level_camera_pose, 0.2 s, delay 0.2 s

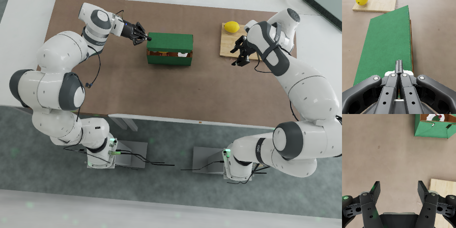R 327 973 561, -40 92 0, -1 0 100, 68. L -107 980 676, 82 57 -2, -3 1 -100, 0. Camera 1182, 1 97 26, 100 -1 0
R582743390460592500499500600068 L473745419582557498497501400000

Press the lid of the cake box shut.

L475749421577563498498500400001
